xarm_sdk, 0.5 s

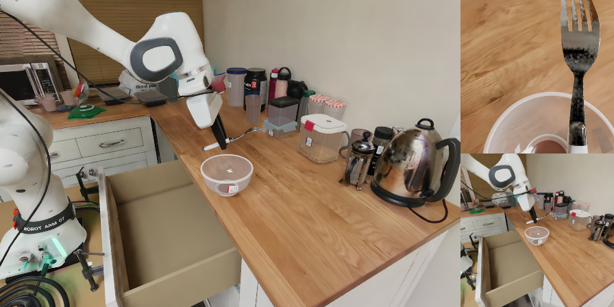R 478 -156 172, 28 -22 -94, -57 -82 2, 14. Camera 184 -720 484, 43 77 -48, 87 -49 0
arm.set_servo_cartesian([477.7, -155.9, 172.1, 178.6, -20.6, -34.4])
arm.set_gripper_position(149)

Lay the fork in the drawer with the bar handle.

arm.set_servo_cartesian([353.4, -39.1, 155.2, 177.2, -3.6, -43.9])
arm.set_gripper_position(0)
